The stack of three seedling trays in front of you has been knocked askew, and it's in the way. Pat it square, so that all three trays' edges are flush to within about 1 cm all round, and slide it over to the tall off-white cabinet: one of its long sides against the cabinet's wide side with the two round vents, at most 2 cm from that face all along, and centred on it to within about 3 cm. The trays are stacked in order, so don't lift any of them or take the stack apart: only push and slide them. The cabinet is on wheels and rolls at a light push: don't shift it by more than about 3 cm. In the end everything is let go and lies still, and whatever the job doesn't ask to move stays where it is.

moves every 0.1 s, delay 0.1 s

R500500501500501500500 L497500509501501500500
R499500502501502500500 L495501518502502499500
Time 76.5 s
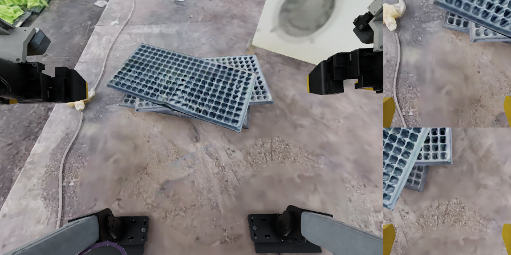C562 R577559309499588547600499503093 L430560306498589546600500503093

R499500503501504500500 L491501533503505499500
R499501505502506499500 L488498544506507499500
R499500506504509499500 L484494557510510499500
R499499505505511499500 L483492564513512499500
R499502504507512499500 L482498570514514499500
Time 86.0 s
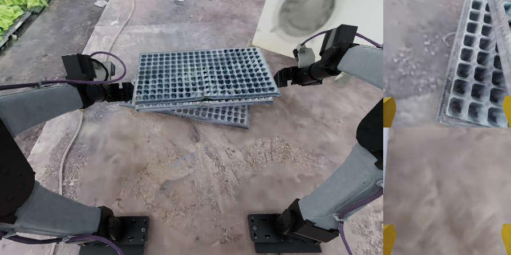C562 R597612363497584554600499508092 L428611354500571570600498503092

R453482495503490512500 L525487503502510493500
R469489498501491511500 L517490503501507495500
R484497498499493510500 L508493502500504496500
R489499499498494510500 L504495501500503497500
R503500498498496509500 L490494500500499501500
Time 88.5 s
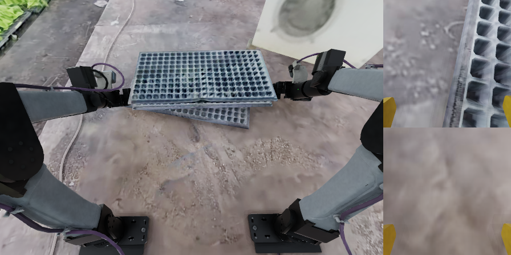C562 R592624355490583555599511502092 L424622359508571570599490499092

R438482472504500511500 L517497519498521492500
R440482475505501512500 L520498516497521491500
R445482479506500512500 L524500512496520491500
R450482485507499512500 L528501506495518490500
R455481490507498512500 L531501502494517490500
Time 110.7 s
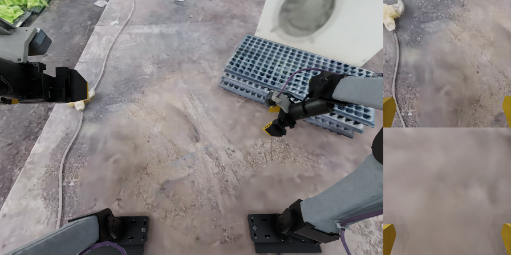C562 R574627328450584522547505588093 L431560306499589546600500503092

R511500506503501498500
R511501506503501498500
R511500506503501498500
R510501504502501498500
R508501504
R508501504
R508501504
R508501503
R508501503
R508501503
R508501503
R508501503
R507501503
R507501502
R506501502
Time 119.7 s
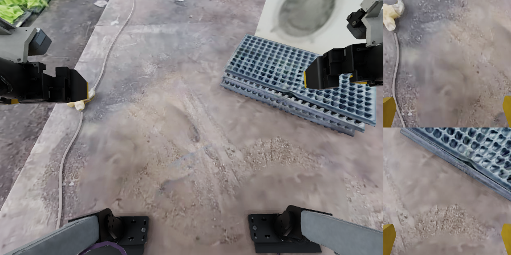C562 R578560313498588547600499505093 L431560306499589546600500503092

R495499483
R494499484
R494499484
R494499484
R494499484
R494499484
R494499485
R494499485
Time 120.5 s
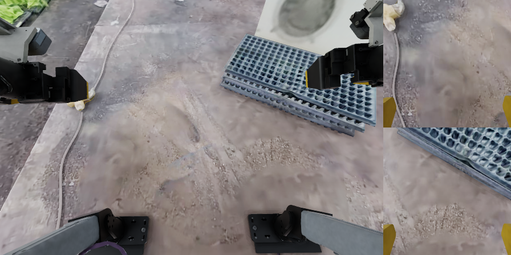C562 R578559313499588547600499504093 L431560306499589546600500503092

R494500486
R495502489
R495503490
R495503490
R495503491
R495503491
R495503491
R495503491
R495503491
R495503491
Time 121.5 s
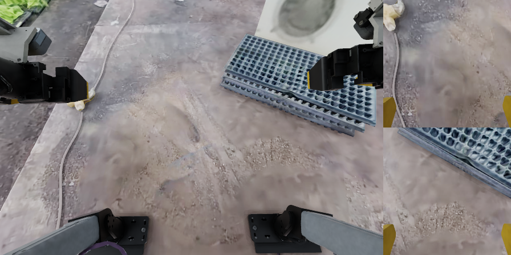C562 R578559311500588548600499503093 L431560306499589546600500503092

R497502494
R497501497
R498502499
R498502500
R498501500
R498501500
R498501500
R498501500
R498501500
R498501500
R498501500
R498501500
R498501500
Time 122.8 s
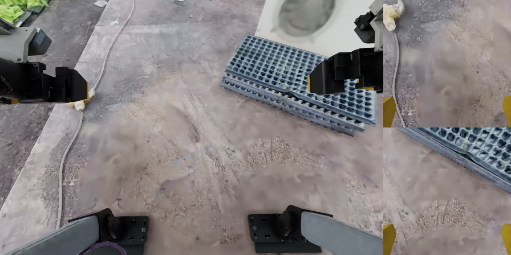C562 R578559309500588547600499503093 L431560306499589546600500503092

hold
hold
hold
hold
hold
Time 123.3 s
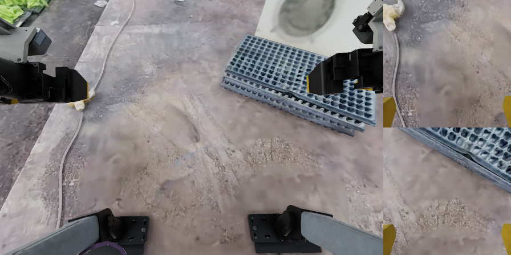C562 R577559309499588547600499503093 L431560306499589546600500503092

done
